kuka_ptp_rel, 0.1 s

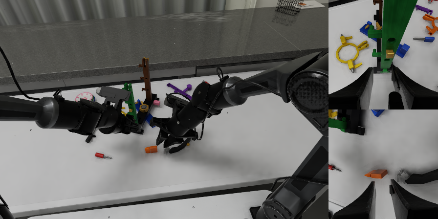R joints 32 92 -42 48 29 0, 236 -45 54, 9 51 -86, -5 -86 -51, 18. L joints -46 90 -42 -88 -13 72, 307 58 82, 65 -31 -70, -42 -91 1, 29. Camera -172 -31 582, 72 -4 -70, -9 -99 -4

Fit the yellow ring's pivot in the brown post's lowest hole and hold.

R: GRIP(18.1)
L: PTP_REL {A1 4.30, A2 -0.44, A3 0.29, A4 2.55, A5 6.36, A6 2.10}
L: GRIP(29.5)
